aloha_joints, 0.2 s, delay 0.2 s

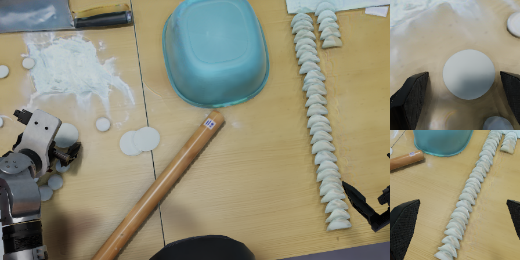R joints 25 -39 -72 -45 33 71 69, 164 -277 183, 75 33 -57, 36 -93 -5, 82. L joints -28 40 -1 14 2 42 -53, 341 223 11, 53 -35 -78, -57 -82 -3, 70. Camera 87 6 967, 23 -4 -97, -16 -99 0
[-0.495, 0.698, -0.016, 0.244, 0.039, 0.737, -0.925, 0.85, 0.442, -0.687, -1.262, -0.787, 0.581, 1.231, 1.204, 1.00]

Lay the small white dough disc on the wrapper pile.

[-0.501, 0.690, -0.021, 0.296, 0.036, 0.722, -0.939, 0.52, 0.442, -0.687, -1.262, -0.787, 0.581, 1.231, 1.204, 1.00]
